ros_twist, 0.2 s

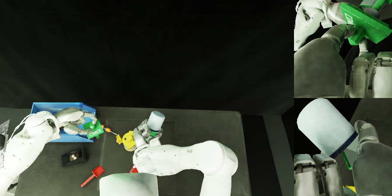R 515 -79 186, 79 -59 -18, -60 -80 -3, 72, tips -63 -53 199, -64 -141 198, -28 -80 96, -7 -84 89, 10 -90 78. L 457 192 303, -17 -68 -71, 97 -25 0, 17, tips -41 81 192, -41 107 192, -26 77 97, -6 78 93, 13 85 83. Camera 68 -38 1311, 47 0 -88, 1 -100 1

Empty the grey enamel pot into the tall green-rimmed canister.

right_twist: {linear: {x: -0.003, y: 0.003, z: -0.006}, angular: {x: -0.01, y: 0.02, z: -0.01}}
right_gripper: {position: 0.055}
right_thumb: {thumb_x: 0.000, thumb_y: 0.000, thumb_z: 0.000}
right_index: {index_x: 0.000, index_y: 0.000, index_z: 0.000}
right_middle: {middle_x: 0.000, middle_y: 0.000, middle_z: 0.000}
right_ring: {ring_x: 0.000, ring_y: 0.000, ring_z: 0.000}
right_little: {little_x: 0.000, little_y: 0.000, little_z: 0.000}
left_twist: {linear: {x: 0.000, y: 0.000, z: 0.000}, angular: {x: 0.00, y: 0.00, z: 0.00}}
left_gripper: {position: 0.001}
left_thumb: {thumb_x: 0.000, thumb_y: 0.000, thumb_z: 0.000}
left_index: {index_x: 0.000, index_y: 0.000, index_z: 0.000}
left_middle: {middle_x: 0.000, middle_y: 0.000, middle_z: 0.000}
left_ring: {ring_x: 0.000, ring_y: 0.000, ring_z: 0.000}
left_little: {little_x: 0.000, little_y: 0.000, little_z: 0.000}
